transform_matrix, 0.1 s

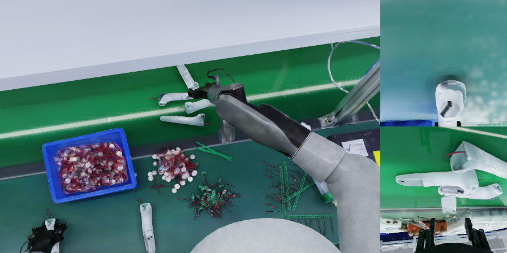R 633 -53 94, 59 22 -77, -25 96 9, 50. L 297 436 30, 71 1 -71, -1 100 1, 27. Camera 117 62 1073, 37 -6 -93, -16 -99 0
right matrix: -0.765 -0.247 0.595 0.633 -0.138 0.965 0.223 -0.053 -0.629 0.089 -0.772 0.094; gripper: 0.050
left matrix: -0.705 -0.010 0.709 0.297 -0.003 1.000 0.011 0.436 -0.709 0.006 -0.705 0.030; gripper: 0.027

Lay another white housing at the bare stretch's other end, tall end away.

right matrix: -0.765 -0.248 0.595 0.634 -0.139 0.965 0.223 -0.053 -0.629 0.088 -0.772 0.095; gripper: 0.051
left matrix: -0.706 -0.012 0.708 0.296 -0.004 1.000 0.012 0.436 -0.708 0.005 -0.706 0.032; gripper: 0.000
